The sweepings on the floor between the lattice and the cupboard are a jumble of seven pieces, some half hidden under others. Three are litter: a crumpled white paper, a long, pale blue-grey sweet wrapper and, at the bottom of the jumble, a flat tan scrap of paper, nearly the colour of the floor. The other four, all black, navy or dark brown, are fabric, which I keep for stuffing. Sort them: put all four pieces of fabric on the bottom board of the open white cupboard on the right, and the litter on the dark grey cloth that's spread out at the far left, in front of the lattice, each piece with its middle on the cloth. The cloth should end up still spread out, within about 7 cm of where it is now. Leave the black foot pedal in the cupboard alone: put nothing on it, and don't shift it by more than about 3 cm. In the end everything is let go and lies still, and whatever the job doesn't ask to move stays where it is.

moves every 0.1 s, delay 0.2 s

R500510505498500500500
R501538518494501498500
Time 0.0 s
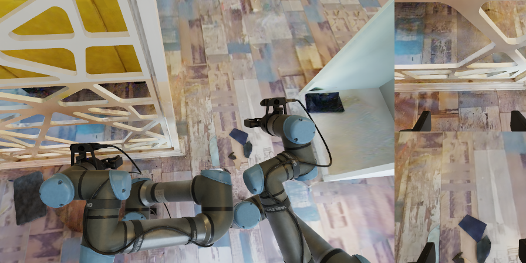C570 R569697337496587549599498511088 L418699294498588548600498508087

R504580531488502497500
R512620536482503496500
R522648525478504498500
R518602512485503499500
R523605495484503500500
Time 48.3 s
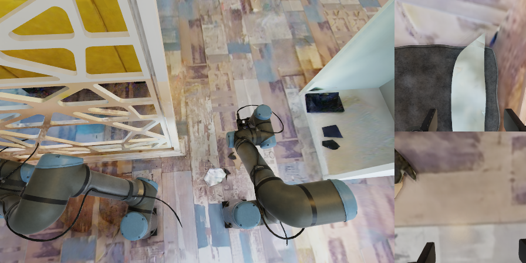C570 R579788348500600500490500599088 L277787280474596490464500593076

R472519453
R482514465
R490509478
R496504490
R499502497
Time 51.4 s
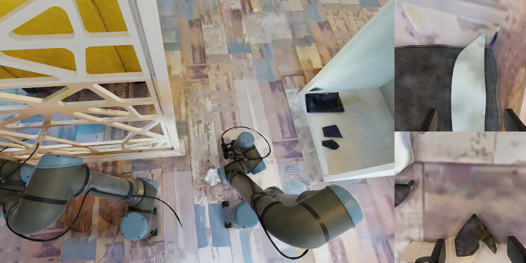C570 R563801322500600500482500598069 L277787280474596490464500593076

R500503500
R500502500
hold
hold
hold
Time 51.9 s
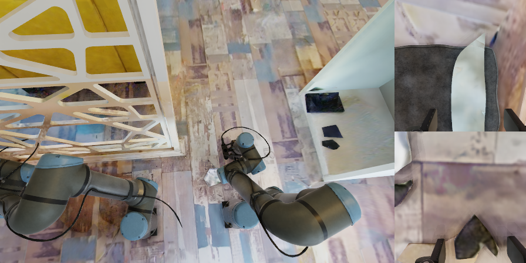C570 R563802322500600500482500598068 L277787280474596490464500593076

hold
R501500500500500500460
R501500500500500500460
R501500500500500500460
R500500500500500500460
R500500500500500500460
R500500500500500500460
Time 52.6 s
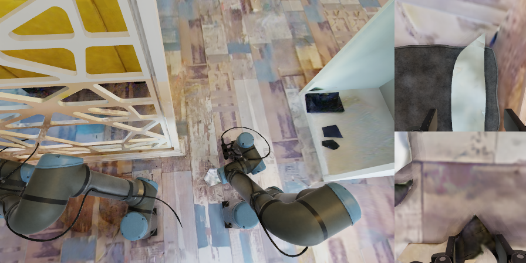C570 R563802322500600500482500598045 L277787280474596490464500593076

R500500500500500500460
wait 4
R500494500
R500488500
R500483501
R500483501500500500460
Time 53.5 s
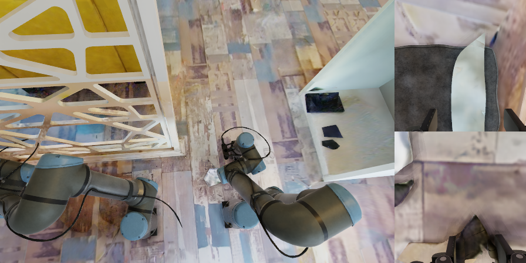C570 R564800322500600500482500598043 L277787280474596490464500593076

R500483501500500500460
R500487501500500500460
R500493501
R500498501
hold
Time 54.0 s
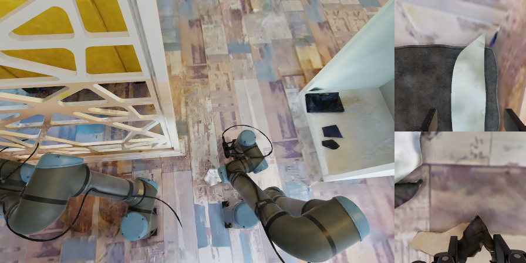C570 R564794322500600500482500598042 L277787280474596490464500593076

hold
R501499503500501500490
R503495510500505500490
R508490522500511500490
R514485534500517500490
R522481545500521500490
R532478553500526500490
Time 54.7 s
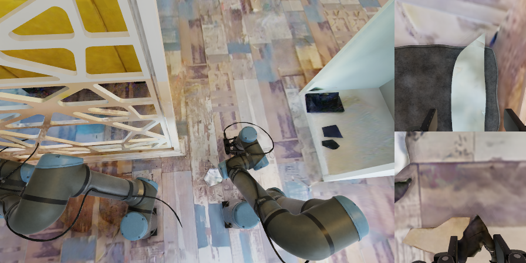C570 R566791329500600500493500600042 L277787280474596490464500593076

R543476560500530500490
R557476564500534500490
R570476566500537500490
R586477564500539500490
R599479558500541500490
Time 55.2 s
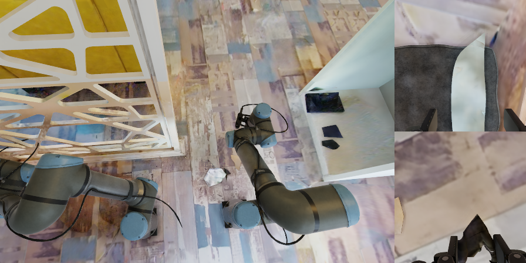C570 R583781353500600500534500594042 L277787280474596490464500593076

R613482549500542500490
R623485537500543500490
R632487524500542500490
R636491509499541500490
R636495494499540500490
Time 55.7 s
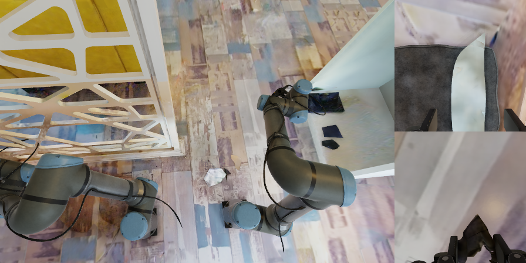C570 R631772377500600501584499554042 L277787280474596490464500593076

R632498481499539500490
R624501469500536500490
R614503462500533500490
R600504457500529500490
R585505456500526500490
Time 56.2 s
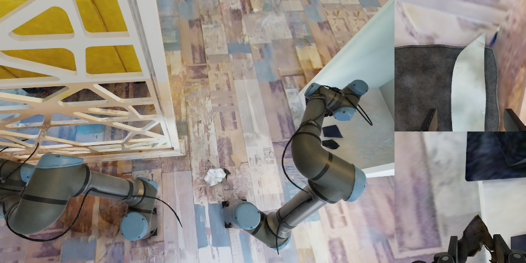C570 R695769371501600500600499492042 L277787280474596490464500593076

R568505460500521500490
R548505469500516500490
R529504480499509500490
R512503490499504500490
R503502498
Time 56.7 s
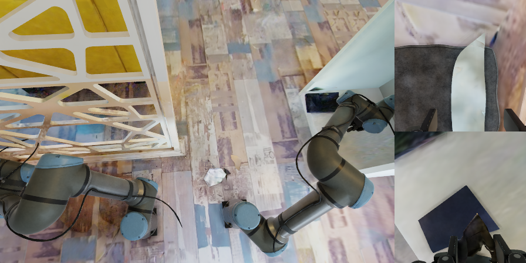C570 R723771357501600500593499463042 L277787280474596490464500593076

hold
hold
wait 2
R506503502500503500490
R520505506501509500490
R537510510501516501490
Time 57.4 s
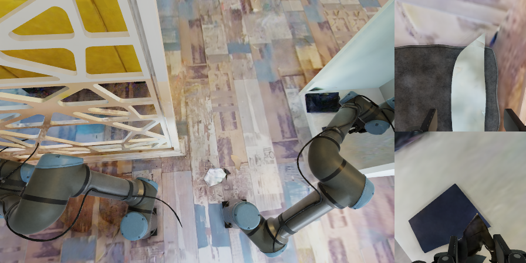C570 R726771356501600499592499461041 L277787280474596490464500593076

R545514509501520501490
R542516506501520501490
R529514502500515501490
R514508501500507501490
R503503500
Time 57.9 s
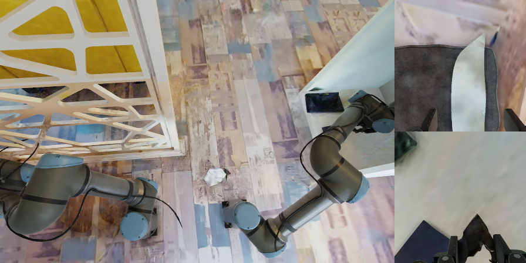C570 R741776359500600500580500440041 L277787280474596490464500593076

hold
hold
R501497500
R501497500
R500497500
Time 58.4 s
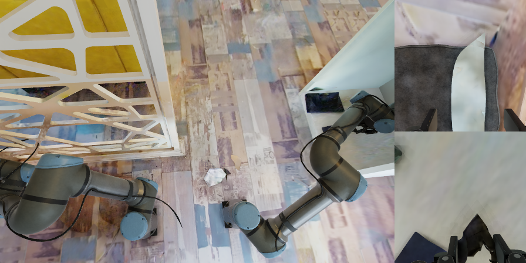C570 R743778359499600500577500437041 L277787280474596490464500593076

hold
R500506500
R501511500
R500517500
R500518500
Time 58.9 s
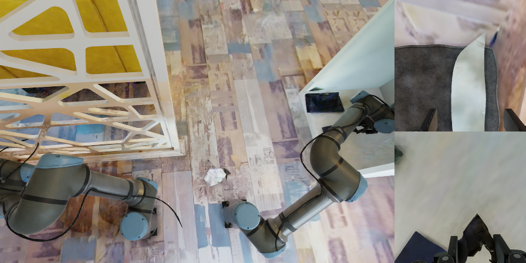C570 R743778359500600500577500437041 L277787280474596490464500593076

R499518500
R500516500
R499512499
R500506500
R499504500500500500521
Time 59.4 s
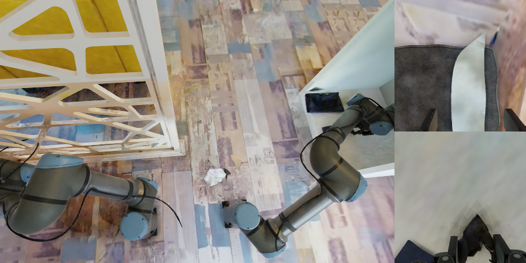C570 R743784359500600500577500437041 L277787280474596490464500593076

R500502500500500500521
R500502500500500500521
R500500500500500500515
hold
R499502500
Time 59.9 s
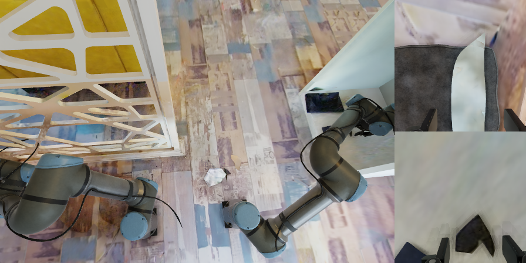C570 R743785359500600500577500437061 L277787280474596490464500593076

hold
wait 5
R500493500
R500487500
R500482500
R501482500
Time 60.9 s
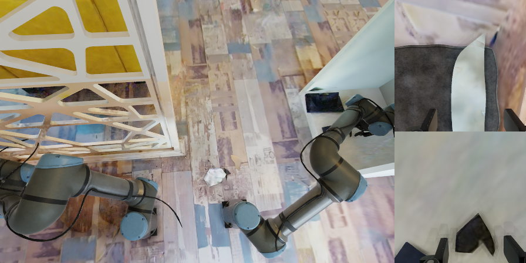C570 R743784359500600500577500437062 L277787280474596490464500593076

R501482500
R501482500
R500485500
R500491500
R500496500
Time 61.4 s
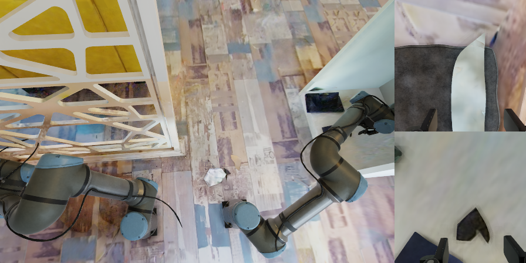C570 R743777359500600500577500437062 L277787280474596490464500593076

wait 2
L504497501
L516489505500501499500
L534477509501501498500
L554465513501501497500
L572458514502501496500
